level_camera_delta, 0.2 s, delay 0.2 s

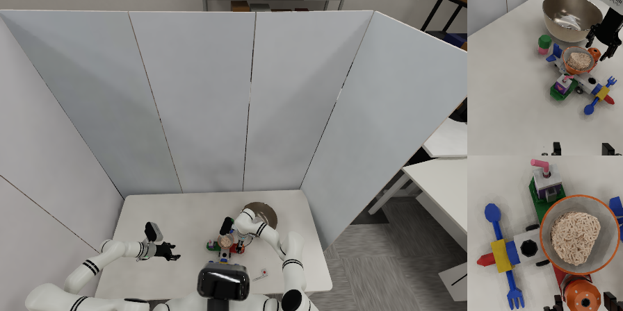R 52 1215 437, -4 100 0, 33 1 94, 55. L -265 1100 365, 52 82 24, 57 -13 -81, 53. Camera 1295, 1 75 66, 100 -1 0

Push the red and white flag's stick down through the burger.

R506463498500503500498 L500500500500500500501
